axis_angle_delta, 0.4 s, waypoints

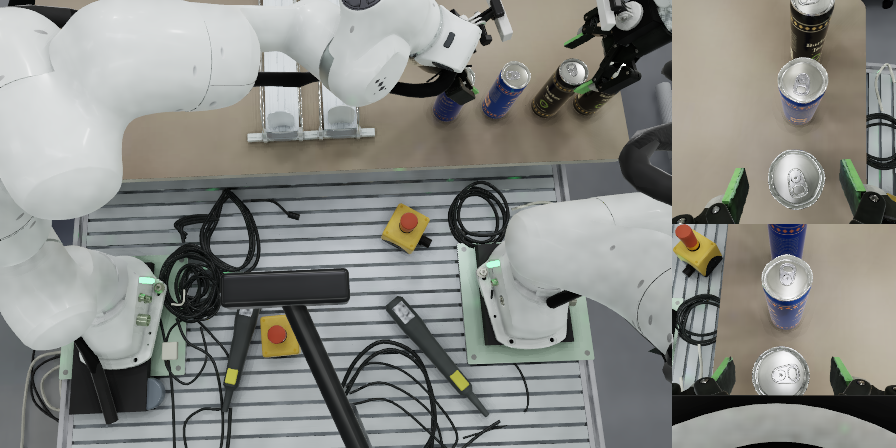R 314 -460 151, -2 48 -88, 100 3 0, 80. L 316 -274 147, 10 -56 -82, -98 -18 0, 80. Camera -142 -24 992, 23 -2 -97, -5 -100 1

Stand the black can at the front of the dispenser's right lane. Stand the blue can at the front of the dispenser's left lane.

right position: 0.0 0.0 -3.7; rotation: 0.38 -0.85 -0.36 0.3; gripper: 8.0
left position: 0.0 -0.1 -4.1; rotation: -0.97 0.00 -0.25 0.5
